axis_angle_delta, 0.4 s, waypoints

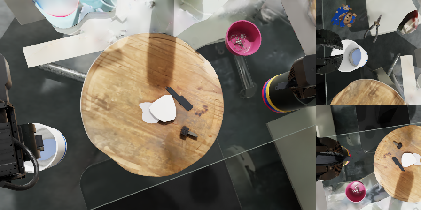R 203 -284 203, 2 7 -100, 99 -14 1, 14. L 252 294 197, 1 10 -100, -11 -99 -10, 14. Camera 203 141 867, 7 -18 -98, -32 -94 15

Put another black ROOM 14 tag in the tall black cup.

right position: -1.5 -5.8 0.7; rotation: -0.71 0.23 0.66 5.1; gripper: 0.0
left position: 0.0 0.0 0.0
